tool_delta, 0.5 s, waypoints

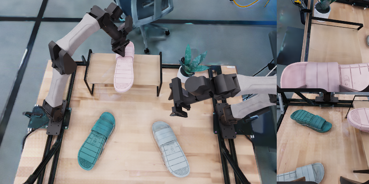R 155 778 298, -73 68 -2, -2 0 100, 73. L -73 816 632, 61 78 -14, -1 -17 -99, 63. Camera 1041, 1 90 43, 100 -1 0

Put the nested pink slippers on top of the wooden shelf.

R500500500 L492503511493498498482
